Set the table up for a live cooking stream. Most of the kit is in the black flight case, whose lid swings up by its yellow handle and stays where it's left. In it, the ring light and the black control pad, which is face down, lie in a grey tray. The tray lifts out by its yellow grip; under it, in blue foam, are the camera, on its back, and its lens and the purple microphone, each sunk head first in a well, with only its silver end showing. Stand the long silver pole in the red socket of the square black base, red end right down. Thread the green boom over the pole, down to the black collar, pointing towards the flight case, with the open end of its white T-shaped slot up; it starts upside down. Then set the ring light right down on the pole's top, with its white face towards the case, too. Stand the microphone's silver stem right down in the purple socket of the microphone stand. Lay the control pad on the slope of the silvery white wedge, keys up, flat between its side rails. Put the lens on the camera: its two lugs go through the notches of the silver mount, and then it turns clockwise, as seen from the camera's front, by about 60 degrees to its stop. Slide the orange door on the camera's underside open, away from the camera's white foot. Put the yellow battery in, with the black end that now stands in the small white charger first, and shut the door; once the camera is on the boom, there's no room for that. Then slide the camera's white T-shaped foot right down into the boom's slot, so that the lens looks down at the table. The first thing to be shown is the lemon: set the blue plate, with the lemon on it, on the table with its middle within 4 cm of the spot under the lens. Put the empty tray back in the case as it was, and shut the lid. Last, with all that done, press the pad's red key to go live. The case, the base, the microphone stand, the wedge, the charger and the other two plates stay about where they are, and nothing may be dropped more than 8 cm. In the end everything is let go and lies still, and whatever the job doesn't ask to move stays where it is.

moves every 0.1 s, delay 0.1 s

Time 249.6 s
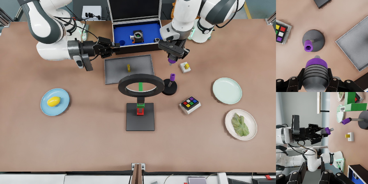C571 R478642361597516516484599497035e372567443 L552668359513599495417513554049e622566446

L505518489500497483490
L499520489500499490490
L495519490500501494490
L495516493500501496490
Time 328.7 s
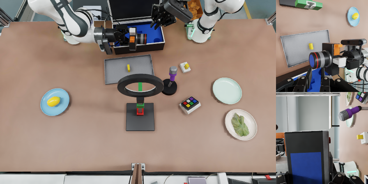C571 R500654388600499493501600500073e378567450 L518631381455589497411455508021e638566464

L489486488501497472487
L489485487501497472493
L486486488501497473487
L484487488501497473492
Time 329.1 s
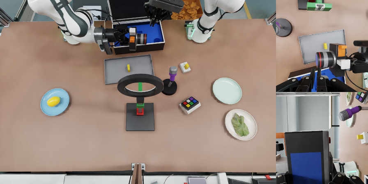C571 R500654388600499493501600500073e378567450 L517627381478598496403478508008e627566457

L471496488501497479492
L461504488501497485500
L463508490502498490500
L466511493502498494500
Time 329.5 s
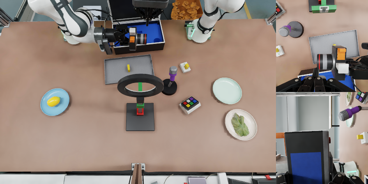C571 R500654388600499493501600500073e378567450 L508627378499600496400499507001e612568444

L472509495501498496500
L477506496500497497499
L482503498500497498499
L485502499500498498500
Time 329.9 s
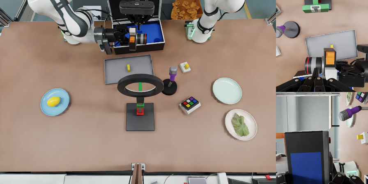C571 R500654388600499493501600500073e378567450 L500630377500600497400501507001e604571438

L488502499
L490502499500498498500
L491502499500497498500
L491503499500497498500
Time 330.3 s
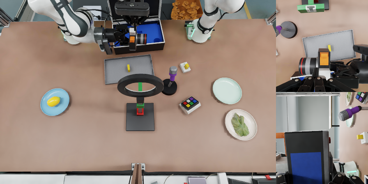C571 R500654388600499493501600500073e378567450 L497631377500600497400500507001e602572436

L491503498500498498500
L493502498500498498499
L496501498500498498500
L498500499500498498499
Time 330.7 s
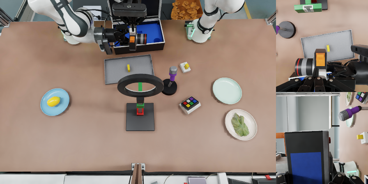C571 R500654388600499493501600500073e378567450 L494632377500600497400500507001e600574435

L500499499500497497500
L501499500500497497500
L501499500500498498499
hold
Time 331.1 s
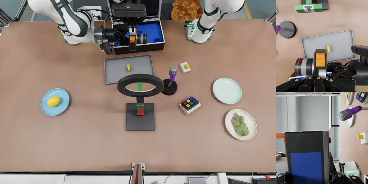C571 R500654388600499493501600500073e378567450 L494632377502600496400502506001e599574434

hold
hold
hold
hold
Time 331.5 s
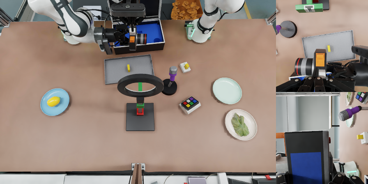C571 R500654388600499493501600500073e378567450 L494632377502600497400502506001e598575434

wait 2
L498508497
L496514495
L495515495
L495518495
L495517496
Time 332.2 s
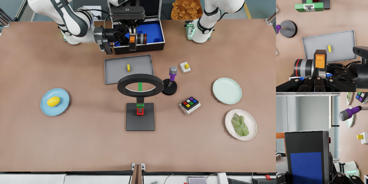C571 R500654388600499493501600500073e378567450 L494635377504600497400504506001e597575433

L496516497
L498512498
L500511498
L500511498
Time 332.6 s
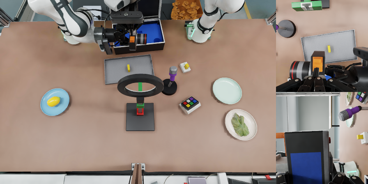C571 R500654388600499493501600500073e378567450 L493638376504600498400504506001e596576432

L501512498
L501513498
L501512498
L501509498
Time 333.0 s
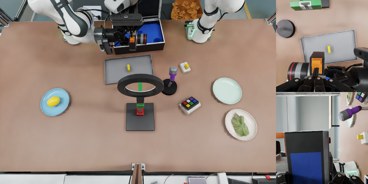C571 R500654388600499493501600500073e378567450 L492641376504600498400504506001e596576432

L502506498
L502504498
L502503498
L502503498
L501503498
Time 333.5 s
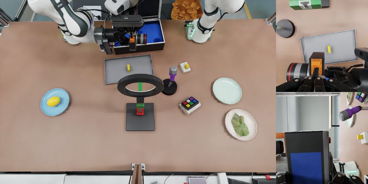C571 R500654388600499493501600500073e378567450 L492642376503600498400504506001e597576432

L503502499
L504500500
L504498501
L503497502
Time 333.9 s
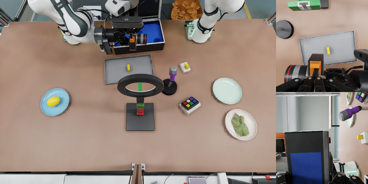C571 R500654388600499493501600500073e378567450 L492643375502600497400503506001e597575433

L501498502
L500500501
L499501500
L498502500
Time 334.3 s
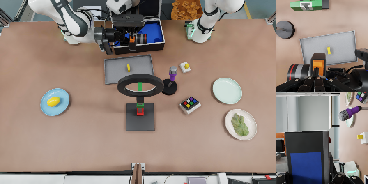C571 R500654388600499493501600500073e378567450 L493642375502600496400503505001e598575434

L498501500
L497501501
L497501501
L497501496
L497500491
L496500487
L495500484
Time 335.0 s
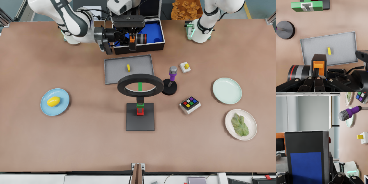C571 R500654388600499493501600500073e378567450 L494642374502600496400503505001e598575433

L494500487
L494499485
L494499484
L494499484501503501500
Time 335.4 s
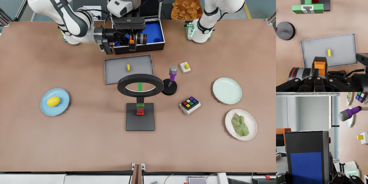C571 R500654388600499493501600500073e378567450 L494642372502600496400502504001e598575433

L494499484501503501500
L494499484
L494499483
L494499485
